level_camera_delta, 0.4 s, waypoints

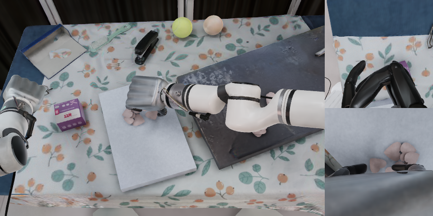R -85 689 397, -2 100 -3, -96 -1 28, 44, tips -14 92 126, -24 130 141, -27 82 85, -45 82 84, -55 84 61. L -387 635 366, -12 99 -13, 6 13 99, 53, tips 32 86 125, 48 131 135, 39 81 78, 58 80 75, 65 81 52. Camera 740, -6 86 51, 100 7 0

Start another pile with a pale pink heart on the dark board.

R500517502504494499499t500500500i500499500m500500500r500500500l500500500 L500500500500500500502t500501499i500499500
